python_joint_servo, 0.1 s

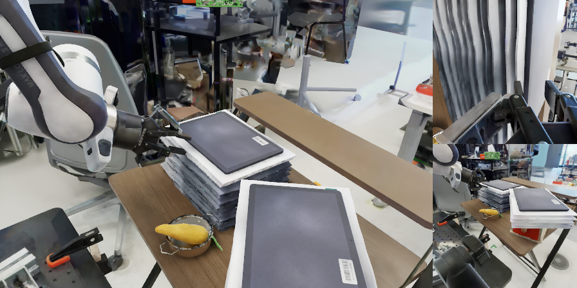R joints 36 19 -11 -136 -132 138 -112, 580 173 160, 88 -15 -46, 46 -2 89, 32. Camera 240 -432 572, 50 70 -51, 81 -58 0
arm.servo_j([0.622, 0.333, -0.184, -2.376, -2.307, 2.410, -1.950])
arm.gripper.move(0.032)

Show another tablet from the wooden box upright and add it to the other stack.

arm.servo_j([0.630, 0.322, -0.186, -2.397, -2.300, 2.427, -1.980])
